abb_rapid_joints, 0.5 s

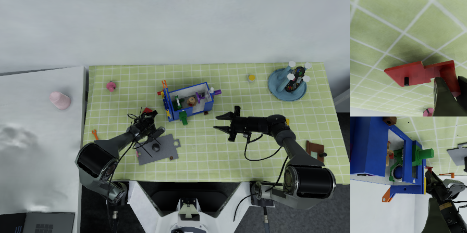R joints -2 86 -36 75 61 49, 262 -128 149, 23 83 -51, -97 24 -3, 33. L joints -33 99 -47 46 39 72, 316 210 46, 40 30 -87, -61 79 -1, 16. Camera -4 -1 999, 33 5 -94, 0 -100 -6
T_ROB_R: MoveAbsJ [-2.3,86.2,-36.1,75.0,60.7,48.7], vmax, fine, tool0;
T_ROB_R: g_MoveTo 32.8;
T_ROB_L: MoveAbsJ [-33.2,98.8,-46.8,45.9,39.2,71.9], vmax, fine, tool0;
T_ROB_L: g_MoveTo 16.4;

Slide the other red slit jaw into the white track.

T_ROB_R: g_MoveTo 33.1;
T_ROB_L: MoveAbsJ [-33.2,84.8,-46.8,33.6,35.9,73.6], vmax, fine, tool0;
T_ROB_L: g_MoveTo 1.7;
